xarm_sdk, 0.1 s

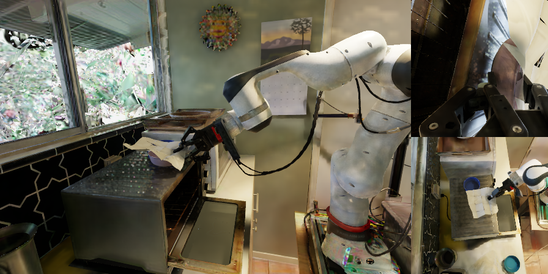R 552 180 293, 74 49 -46, 38 26 89, 34. Camera 224 762 512, 36 -91 -23, -93 -36 -3
arm.set_servo_cartesian([551.9, 180.2, 293.1, 117.2, 0.5, 123.7])
arm.set_gripper_position(325)

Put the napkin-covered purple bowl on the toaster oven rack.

arm.set_servo_cartesian([548.0, 179.7, 307.7, 113.9, 0.1, 123.7])
arm.set_gripper_position(321)
